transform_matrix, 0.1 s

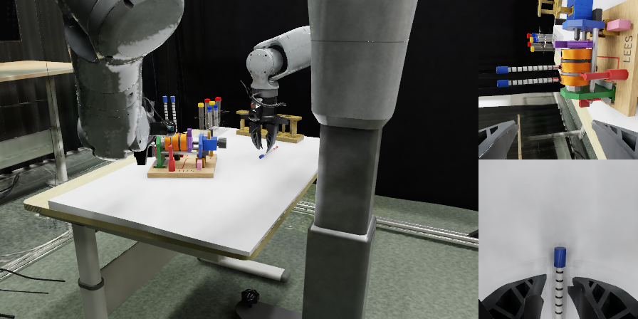R 294 -355 29, 0 2 -100, 100 -7 0, 23. L 433 7 153, 39 -88 -26, -12 23 -97, 59. Camera -139 736 389, 41 -85 -32, -90 -43 0
right matrix: 0.066 0.998 -0.001 0.294 0.998 -0.066 0.016 -0.355 0.016 -0.002 -1.000 0.029; gripper: 0.023
left matrix: -0.913 -0.121 0.390 0.433 -0.408 0.231 -0.883 0.007 0.017 -0.965 -0.261 0.153; gripper: 0.059

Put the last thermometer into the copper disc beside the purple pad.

right matrix: 0.066 0.998 0.000 0.294 0.998 -0.066 0.016 -0.354 0.015 -0.001 -1.000 0.025; gripper: 0.022
left matrix: -0.913 -0.121 0.389 0.433 -0.407 0.232 -0.883 0.007 0.017 -0.965 -0.261 0.153; gripper: 0.060
